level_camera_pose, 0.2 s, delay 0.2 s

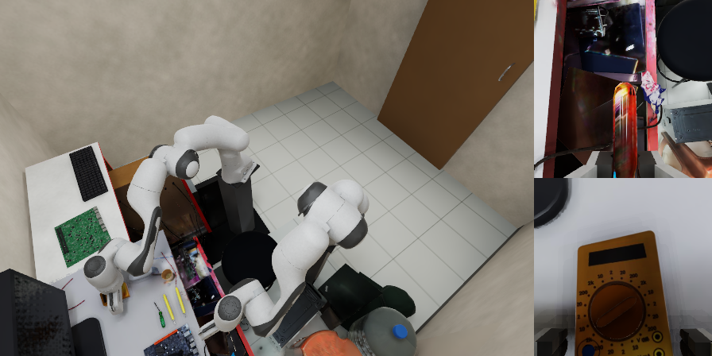R -606 1176 276, -13 99 -5, -37 0 93, 78. L -160 1155 160, -17 98 0, 84 15 52, 16. Camera 1429, 0 81 59, 100 0 0
R348794319487599495463500593078 L460789290483598500584515552016

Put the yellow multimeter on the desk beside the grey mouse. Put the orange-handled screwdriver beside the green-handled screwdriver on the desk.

R352776326487599495463500593078 L439784301479598497583519552000
